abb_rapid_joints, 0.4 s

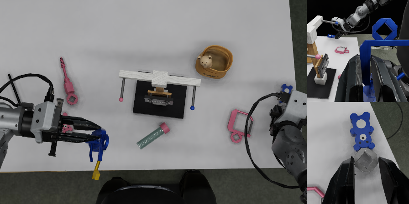R joints -17 -67 43 6 96 8 -28, 270 -326 35, 57 -22 -79, -35 -94 1, 28. L joints -12 80 -5 -12 -68 8 -78, 193 110 270, -12 -98 -15, -99 10 13, 13. Camera 109 0 1028, 18 0 -98, -1 -100 0
T_ROB_R: MoveAbsJ [-16.6,-67.2,42.7,6.2,96.0,8.1,-27.7], vmax, fine, tool0;
T_ROB_R: g_MoveTo 28.3;
T_ROB_L: MoveAbsJ [-12.3,80.0,-4.6,-12.3,-67.6,8.2,-78.0], vmax, fine, tool0;
T_ROB_L: g_MoveTo 12.6;

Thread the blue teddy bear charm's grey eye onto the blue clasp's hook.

T_ROB_R: MoveAbsJ [7.4,-65.4,36.4,-19.6,87.0,-7.8,-45.8], vmax, fine, tool0;
T_ROB_R: g_MoveTo 0.0;
T_ROB_L: g_MoveTo 0.0;
